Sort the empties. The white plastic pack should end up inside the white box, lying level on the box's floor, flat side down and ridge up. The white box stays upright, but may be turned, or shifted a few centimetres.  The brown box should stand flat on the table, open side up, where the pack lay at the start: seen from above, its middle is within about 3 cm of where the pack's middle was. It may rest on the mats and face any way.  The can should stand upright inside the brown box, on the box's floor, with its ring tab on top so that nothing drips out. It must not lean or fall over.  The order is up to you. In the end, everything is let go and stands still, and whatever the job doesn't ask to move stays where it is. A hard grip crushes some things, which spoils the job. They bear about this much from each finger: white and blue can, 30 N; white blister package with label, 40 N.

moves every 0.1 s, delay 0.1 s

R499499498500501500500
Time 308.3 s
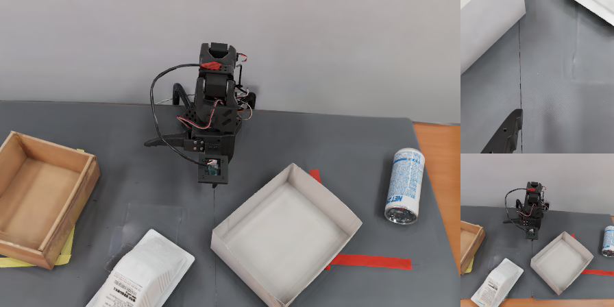C556 R504660339497584445400496499114

R499496494499502499500
R498494490500504498500
R497492486500505498500
R495490481501508497494
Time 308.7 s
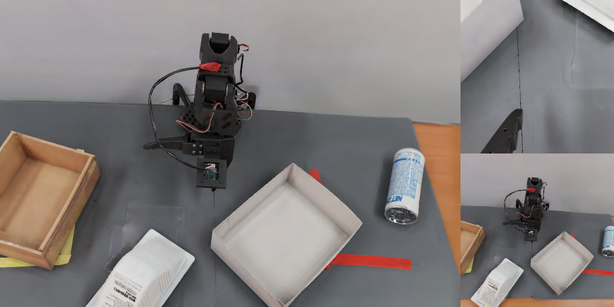C556 R503659336497584447400497502114

R493489477501510496494
R490487471501511495491
R489484467501513495494
R487483463501514494491
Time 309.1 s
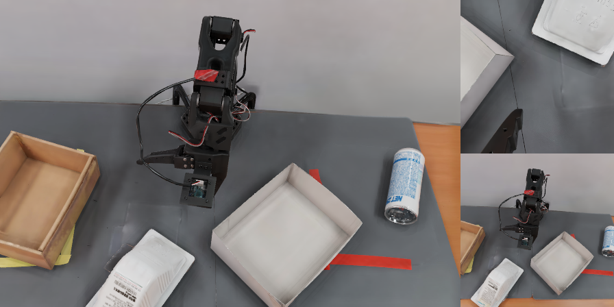C556 R500654326494587450402504518104

R484482461501515494494
R484484464501514495491
R485485467501513495494
R485487471502512495493
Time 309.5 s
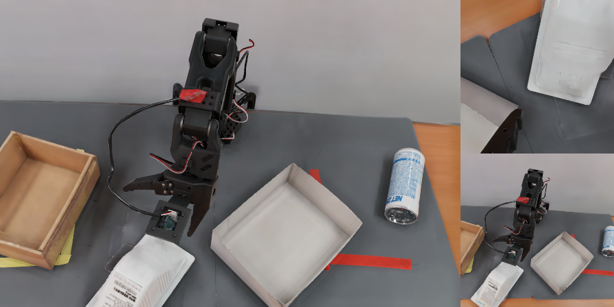C556 R494647311491588453408511537094

R485488473501510496500
R487490476500509497495
R489490479500508497500
R491493485500506498500
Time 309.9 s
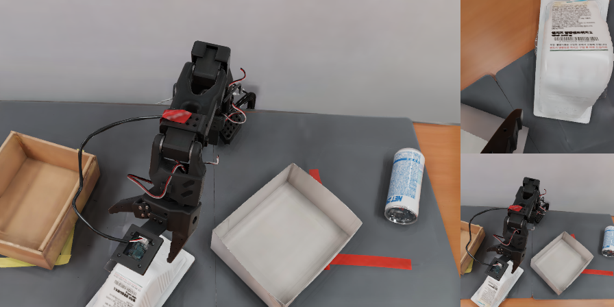C556 R488643301490589456414514549088

R493495488500505498500
R495496492500504499500
R496497494
R498499497
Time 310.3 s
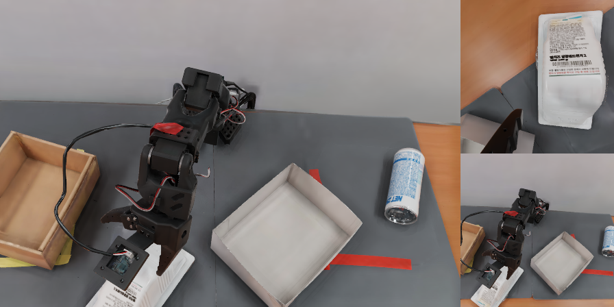C556 R486641298489589456416515552088

R499500499
hold
hold
hold
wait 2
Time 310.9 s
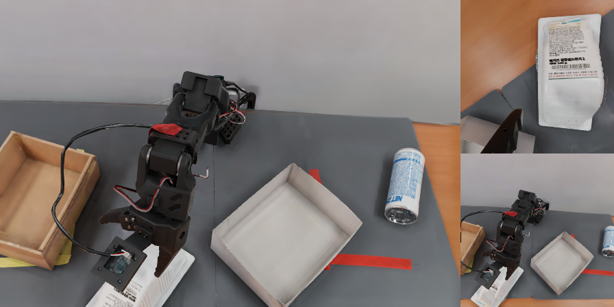C556 R486641298489589456416516553088

hold
hold
R501505503504500499500
R503510505508500498500
R505522508514498497500
